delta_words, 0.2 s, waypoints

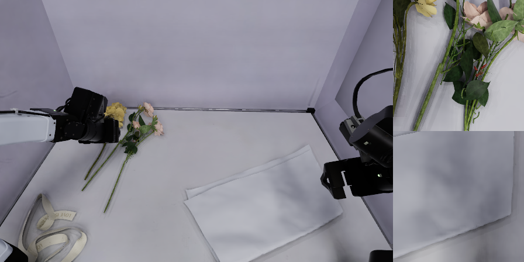R 329 390 315, 2 82 57, 99 -11 12, 95. L -270 506 572, 6 71 71, 100 -8 0, 60. Camera 660, 1 65 76, 100 -2 0

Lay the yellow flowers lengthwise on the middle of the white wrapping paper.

R left 7 up 39 near 12 tipaway 3 ccw 7 tipleft 4 L left 28 down 15 away 23 tipleft 3 close 10
